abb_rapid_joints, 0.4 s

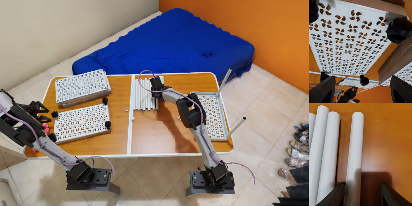R joints 31 146 108 -13 17 21, 557 -37 14, 67 6 -74, 7 -100 -1, 38. L joints 53 122 107 -88 27 -63, 277 555 150, 25 -43 -87, 87 49 1, 61. Camera -137 -37 947, 53 2 -85, 2 -100 -1
T_ROB_R: MoveAbsJ [30.8,146.0,108.1,-12.8,17.0,20.6], vmax, fine, tool0;
T_ROB_R: g_MoveTo 37.6;
T_ROB_L: MoveAbsJ [53.4,122.2,107.0,-87.7,26.9,-63.0], vmax, fine, tool0;
T_ROB_L: g_MoveTo 61.4;

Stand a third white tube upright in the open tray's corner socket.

T_ROB_R: MoveAbsJ [30.7,145.6,108.0,-13.8,17.2,20.6], vmax, fine, tool0;
T_ROB_R: g_MoveTo 37.7;
T_ROB_L: g_MoveTo 61.5;
